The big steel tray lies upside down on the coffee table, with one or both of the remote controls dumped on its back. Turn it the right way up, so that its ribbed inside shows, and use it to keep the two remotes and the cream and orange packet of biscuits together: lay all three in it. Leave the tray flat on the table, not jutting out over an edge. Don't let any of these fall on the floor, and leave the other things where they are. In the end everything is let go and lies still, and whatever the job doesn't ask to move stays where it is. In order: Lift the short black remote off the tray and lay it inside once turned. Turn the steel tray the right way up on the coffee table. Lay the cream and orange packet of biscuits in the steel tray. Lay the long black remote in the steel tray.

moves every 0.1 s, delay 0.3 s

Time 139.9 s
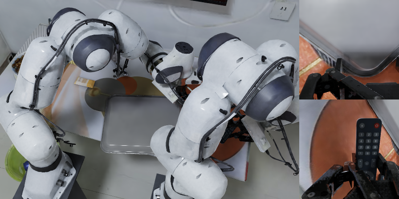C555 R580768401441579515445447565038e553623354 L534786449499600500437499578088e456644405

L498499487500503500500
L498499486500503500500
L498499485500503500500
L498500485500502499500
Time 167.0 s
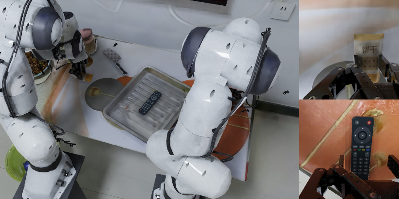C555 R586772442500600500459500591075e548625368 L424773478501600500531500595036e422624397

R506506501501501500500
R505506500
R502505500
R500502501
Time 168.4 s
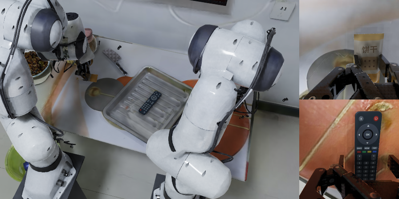C555 R588784442500600500461500592075e553630374 L433772475501600500518500598036e423624395

R501503499499500500460 L524500491500490501490
R501500500500500500460 L525500491500485501490
R501499500500500500460 L524500491500490500490
R500500500500500500460 L524500491500490500490
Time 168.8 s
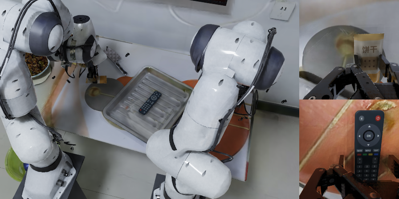C555 R589784442500600500461500592073e554631376 L441772473501600500499500600036e425623393

R500500500500500500460 L523499492500485500490
R500500500500500500460 L525499491500489501490
R500500500500500500460 L525500491499489501490
R500500500500500500460 L524500492499485500490
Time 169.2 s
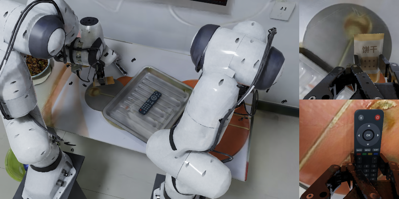C555 R589784442500600500461500592043e554631376 L451772469501600500482500598036e426623392

L523500493500490500490
R500485500 L520501493500492501490
R500470500 L516500495500490501490
R499459499 L524499492500489500490
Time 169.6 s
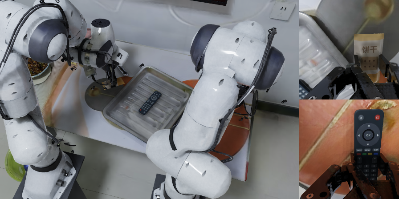C555 R589784442500600500461500592043e554631375 L462771465501600500465501594036e429623391

R498474498 L517501494500493501490
R499494498 L519501493500490501490
R500504499 L527500491500485500490
L525500491500490500490
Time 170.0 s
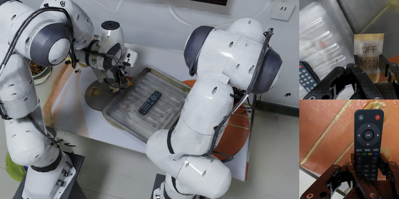C555 R589772442500600500461500592043e549626369 L470771463501600500452500588036e432624389

L523502492500489501490
L524500493500485501490
L525499491499490501490
L515510494499490501490
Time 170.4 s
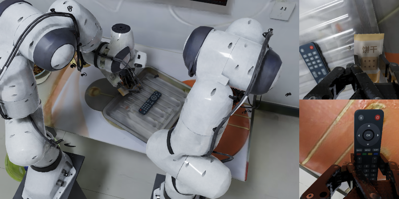C555 R589772442500600500461500592043e549626369 L479771459501600500438500578036e435625388

L507517499500486500490
L509516497501489500490
L507513498500496500490
L501510500
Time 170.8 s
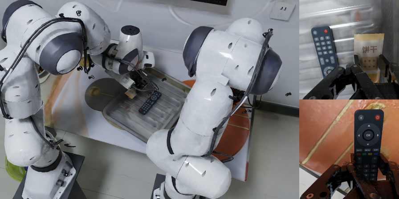C555 R589772442500600500461500592043e549626368 L487773457500600499424500565036e440626388

L499511501
L501510500
L502508500
L500507501
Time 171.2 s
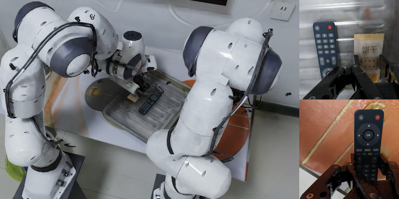C555 R589772442500600500461500592043e549626368 L489778456500600499420501560036e445629389

L500506500
L501506500
L502506500
L501504501
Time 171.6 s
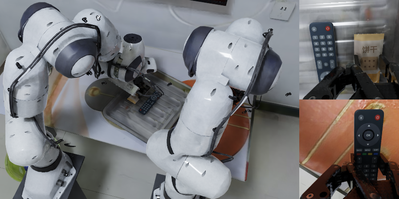C555 R589772442500600500461500592043e549626368 L489781456500600499420501560036e447631390

L501502500
hold
hold
hold
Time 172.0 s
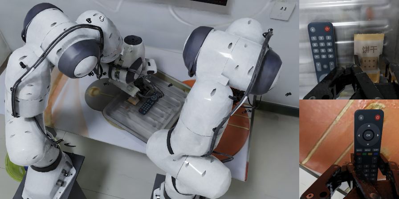C555 R589772442500600500461500592043e549626368 L489783456500600499420500560036e449632391

hold
R485500499500497500490 L500500500500500500518
R471499498500494500490 L500499500500500500518
R463499497500493499490 L500498500500500500518
R466499497500494499490 L498484500500500500512
R468500497500494499490 L497470501
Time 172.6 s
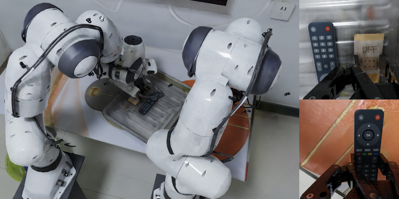C555 R585772441500600500458500591043e548625368 L489783456500600499420501560039e448631391

R467499498501494500490 L496462499
R466499497501494500490 L486470502
R466500497500494500490 L477478505
R467500498500494500490 L473480507
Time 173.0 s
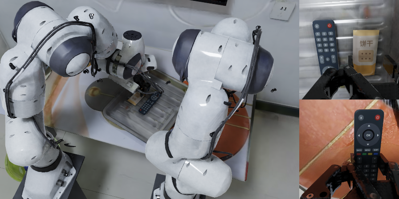C555 R570772440500600500449501586043e542623365 L489775457501600500420501560054e443628389

R467499499501494500490 L474478506
R466499497501493500490 L473478507
R466500497500494500490 L472480507
R466500498500494500490 L472480507
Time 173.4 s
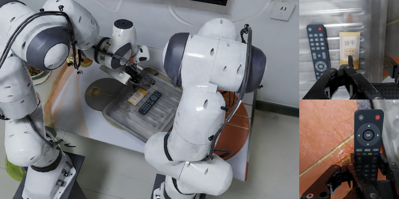C555 R554771439500600500439500580042e537622362 L479764460501600500420501560054e428622387

R466499499501494500490 L472480507
R466499497501494500490 L472480507
R466499497500494500490 L472480507
R466499498500494500490 L472480507
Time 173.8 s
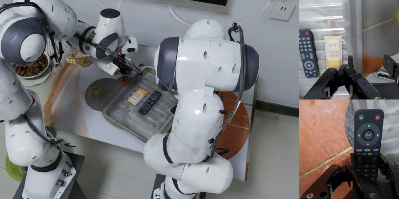C555 R541771438500600500432501574042e533621361 L469757463501600500420501560054e417620385

R466499498500494500490 L473481507
R474506498500494500490 L473481507
R483512498500495500490 L476482506
R489514501501496500490 L479485505
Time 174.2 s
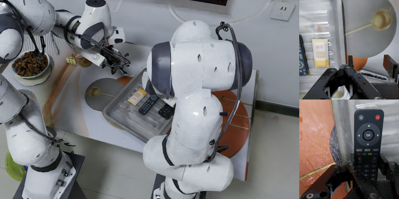C555 R527771436501600500425501566042e529620360 L458748467501600500420501560054e404619382

R490511502501497500490 L484488504
R493505501 L490494502
R497508501 L496498500
R499511502
